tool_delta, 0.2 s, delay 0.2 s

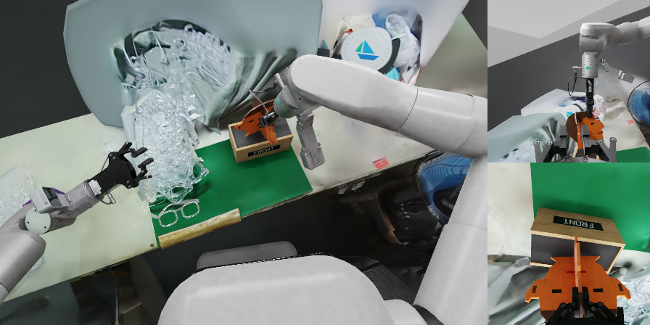R 72 622 366, -14 95 27, -88 0 -47, 4. L -219 538 228, 84 -29 46, 53 27 -80, 20. Camera 844, 0 93 37, 100 0 0

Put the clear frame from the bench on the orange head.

R503500511500500500496 L500500500500500500501
